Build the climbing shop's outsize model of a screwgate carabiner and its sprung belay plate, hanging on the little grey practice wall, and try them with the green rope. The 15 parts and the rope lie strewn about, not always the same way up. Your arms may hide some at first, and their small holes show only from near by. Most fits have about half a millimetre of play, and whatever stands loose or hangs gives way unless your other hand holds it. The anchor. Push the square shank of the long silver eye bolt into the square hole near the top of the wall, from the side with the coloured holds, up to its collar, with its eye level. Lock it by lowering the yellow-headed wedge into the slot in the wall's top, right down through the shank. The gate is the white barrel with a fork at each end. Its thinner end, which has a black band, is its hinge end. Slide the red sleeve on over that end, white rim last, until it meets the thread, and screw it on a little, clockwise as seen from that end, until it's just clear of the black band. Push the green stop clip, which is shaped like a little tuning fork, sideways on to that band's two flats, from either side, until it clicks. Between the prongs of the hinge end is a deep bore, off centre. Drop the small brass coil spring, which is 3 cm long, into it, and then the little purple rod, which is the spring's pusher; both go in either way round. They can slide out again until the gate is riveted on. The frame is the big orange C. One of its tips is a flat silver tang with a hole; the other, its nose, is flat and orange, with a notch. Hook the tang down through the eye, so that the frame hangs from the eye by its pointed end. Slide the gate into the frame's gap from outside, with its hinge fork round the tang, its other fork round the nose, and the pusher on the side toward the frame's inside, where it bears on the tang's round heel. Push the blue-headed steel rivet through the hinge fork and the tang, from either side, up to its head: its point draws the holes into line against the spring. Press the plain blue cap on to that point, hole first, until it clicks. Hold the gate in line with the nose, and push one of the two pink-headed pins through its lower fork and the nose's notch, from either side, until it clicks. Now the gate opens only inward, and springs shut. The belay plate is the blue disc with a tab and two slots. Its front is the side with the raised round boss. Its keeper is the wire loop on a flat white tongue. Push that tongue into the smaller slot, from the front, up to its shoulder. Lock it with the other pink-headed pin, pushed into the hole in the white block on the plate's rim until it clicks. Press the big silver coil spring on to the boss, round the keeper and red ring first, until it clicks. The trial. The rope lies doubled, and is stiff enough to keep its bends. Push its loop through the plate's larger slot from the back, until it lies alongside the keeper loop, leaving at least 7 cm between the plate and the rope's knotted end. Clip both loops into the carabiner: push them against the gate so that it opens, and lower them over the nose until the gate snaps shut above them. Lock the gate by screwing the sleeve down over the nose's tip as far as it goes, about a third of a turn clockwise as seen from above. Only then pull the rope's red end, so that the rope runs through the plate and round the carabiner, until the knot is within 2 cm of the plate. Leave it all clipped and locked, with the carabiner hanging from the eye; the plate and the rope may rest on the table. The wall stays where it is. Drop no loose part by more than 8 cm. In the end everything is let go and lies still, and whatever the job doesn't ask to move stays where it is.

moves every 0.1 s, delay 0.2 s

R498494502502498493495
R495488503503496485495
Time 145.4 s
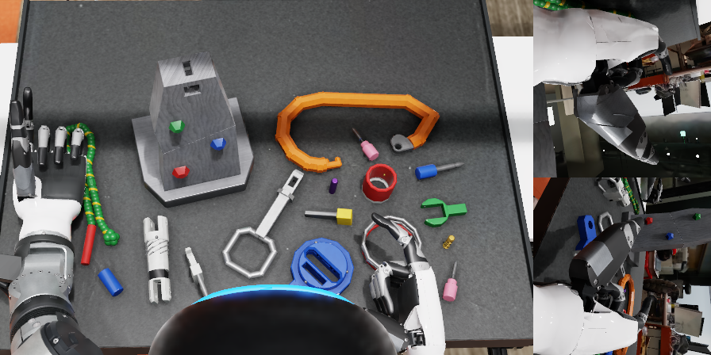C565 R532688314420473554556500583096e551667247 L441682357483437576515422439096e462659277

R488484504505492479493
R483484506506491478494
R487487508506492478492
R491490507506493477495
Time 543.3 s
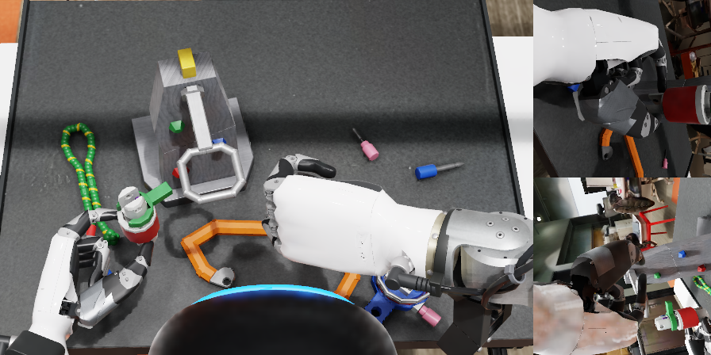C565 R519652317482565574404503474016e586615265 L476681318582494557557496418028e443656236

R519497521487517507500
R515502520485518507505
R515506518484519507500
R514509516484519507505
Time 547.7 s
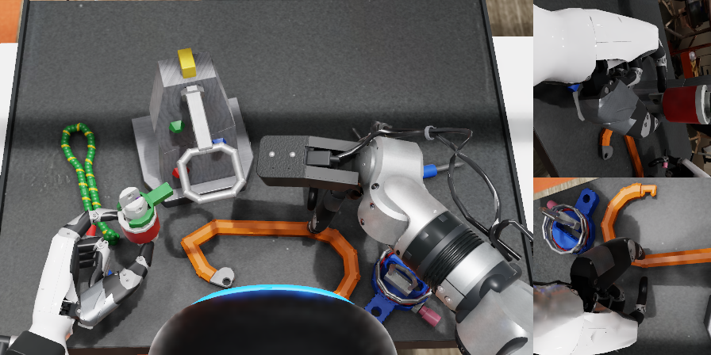C565 R523704332465587466506539592027e558646286 L476681317582494557556496418028e443656236

R494497501
R494496501
R494496501
R494496501
R494496501
R494496501
R494496501
R494496501
R495496501
R496497501
R497498501
R498498501
R498498501
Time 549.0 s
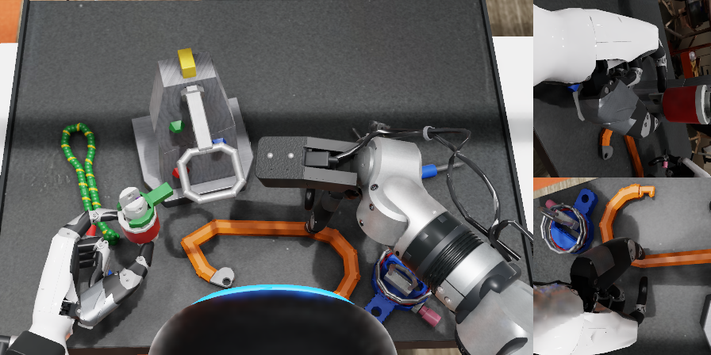C565 R521703332464587466504538593028e557647286 L476681317582494557556496418028e443656236

R498498501
R498498501
R498498501
R498499501
hold
R496503499
R494507497500499499500
R494509497
R499508497
R500508497500500498496
R500509497
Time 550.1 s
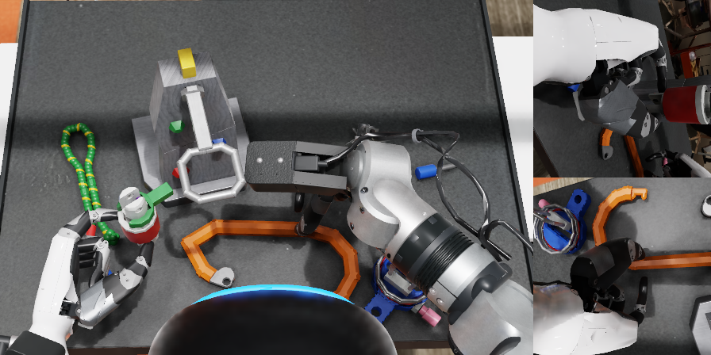C565 R519704331464587466502538593028e556647286 L476681317582494557556496418028e443656236

R500509497
R501509498
R501509498
R501507498
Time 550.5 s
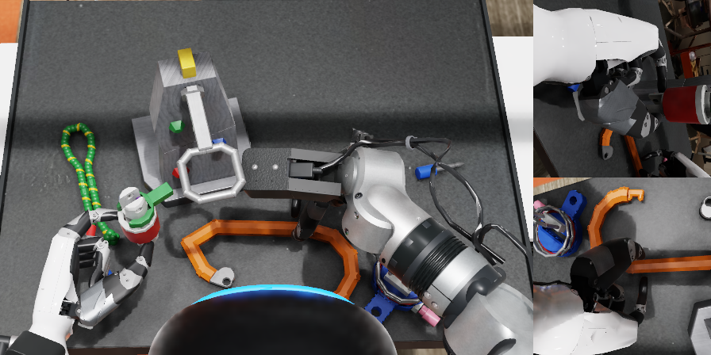C565 R518706330465587466503538593028e555648286 L476681317582494557556496418028e443656236

R502505498
R502503499
R502503499
R502502499
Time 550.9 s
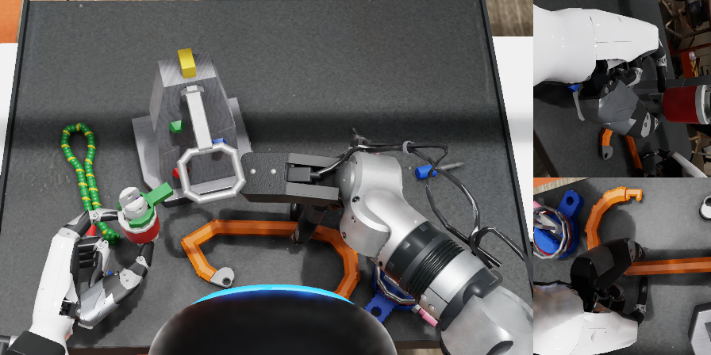C565 R518708330465587466503538593028e555649285 L476681317582494557556496418028e443656236

R501502500
R502502500
R502502499
R502502500
R502502500
R502502500
R503502500
R502502500
R502502500
R502502500
R502501500
R502501500
R502501500
R502502500
R502501500
R502501500
R501501500
R501501500
R502501499
R501501500
R502502499500500499493
R503504499499499499493
R504504499499499499492
R503505499500500499495
R501503499500500500493
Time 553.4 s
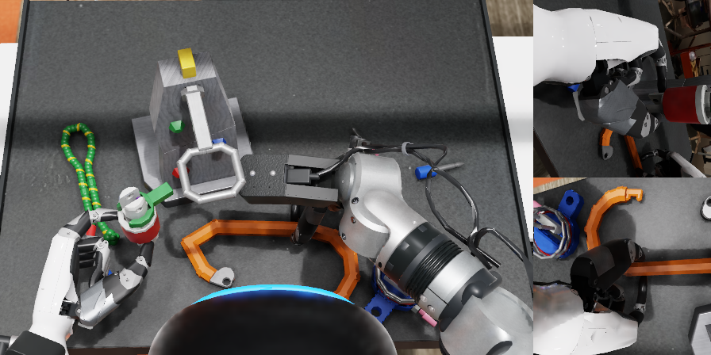C565 R518709330466587465503538592019e555649285 L476681317582494557556496418028e443656236

R501503500500500500495
R501503499500500499491
R501503499500500499491
R501503499500500499491
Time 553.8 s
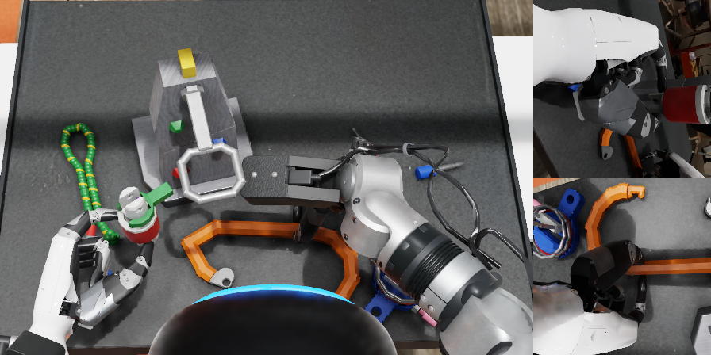C565 R518709330466587465502538592015e555649285 L476681317582494557556496418028e443656236

R501503499
R501503499
R501503499
R501503499
R501503499
R501503499
R501503499
R501503499
R501503499
R501503499
R501503499
R501503499
R501492498
R501481496
R500471495
R498467497
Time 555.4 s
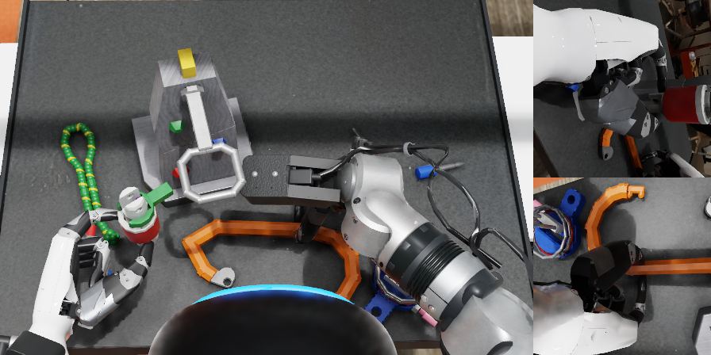C565 R519707329466587464503539592015e556648285 L476681317582494557556496418028e443656236

R498466498
R499467498
R497476499
R491480504503498503491
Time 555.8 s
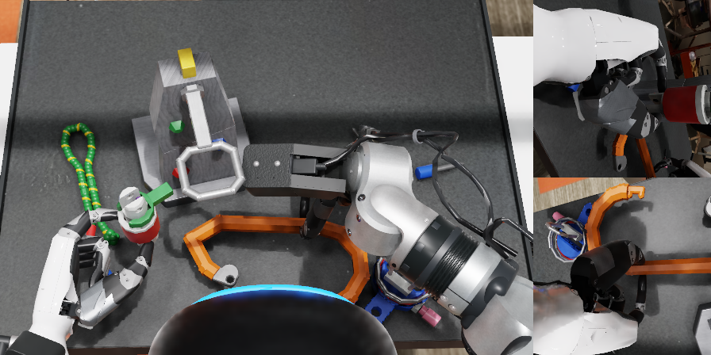C565 R521699326468587463506541591015e559645286 L476681317582494557556496418028e443656236

R495492504
R499496503
R498496503
R499496503
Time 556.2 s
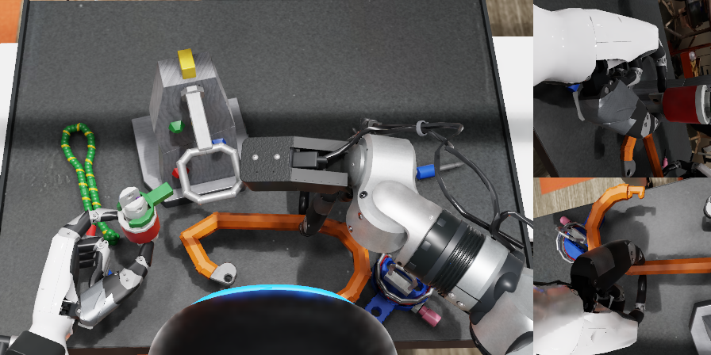C565 R519695327467587464503539592015e560644287 L476681317582494557556496418028e443656236

R499496503
R499495504
R499495503
R499496503
R499496503
R499496503
R499496504
R499496503
R499496503
R499496503
R499496503
R499496503
R500497503
R500498503
R500499502
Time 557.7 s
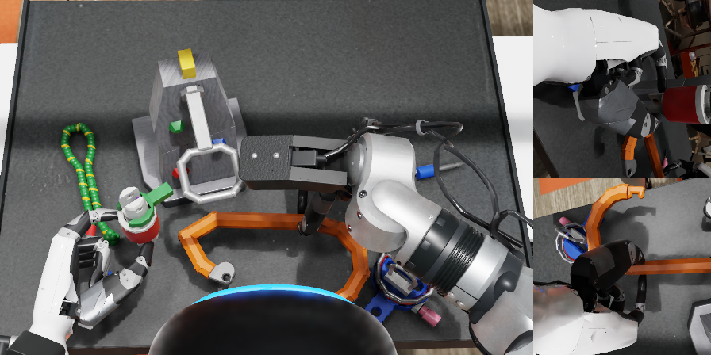C565 R519694327466587464503539592015e560643287 L476681317582494557556496418028e443656236

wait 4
R512485511503496505491
R523470521505493511491
R528462524507492517491
R522464519507492520491
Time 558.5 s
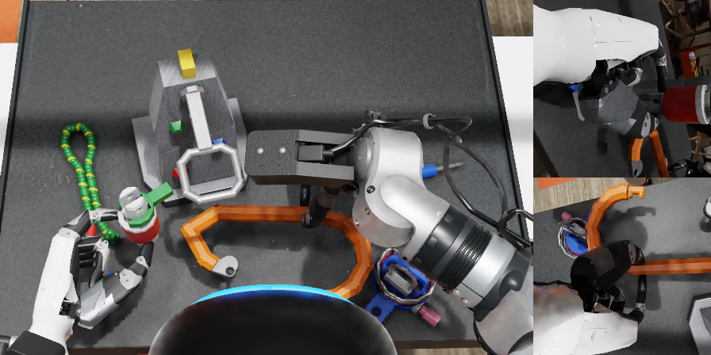C565 R523689332465588467499534594015e563642286 L476681317582494557556496418028e443656236

R517467515509493522491
R516467515510495523491
R514469513510498524491
R513470511510500524491
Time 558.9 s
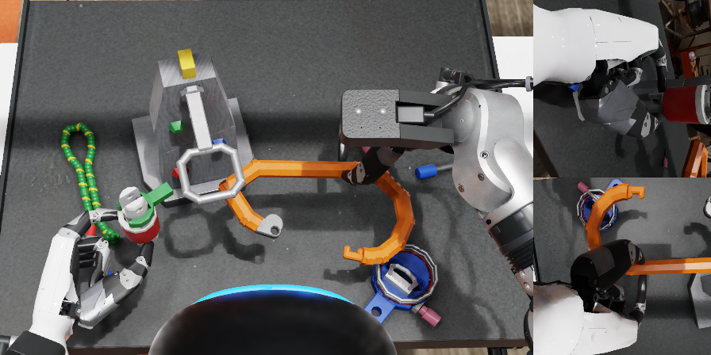C565 R531678338449581472484524596015e571639283 L476681317582494557556496418028e443656236

R512472509510502524491
R511473508511504524491
R509474507511506523491
R509475506511507523491
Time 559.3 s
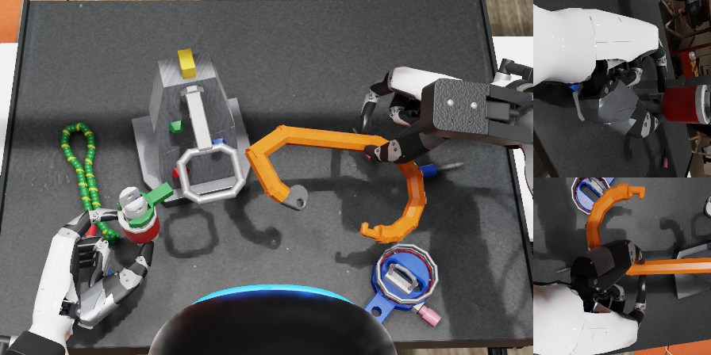C565 R535670341429568480481509598015e573640279 L476681317582494557556496418028e443656236

R507476505511509522491
R506477504511510522491
R503478502511511522491
R501477501512511522491
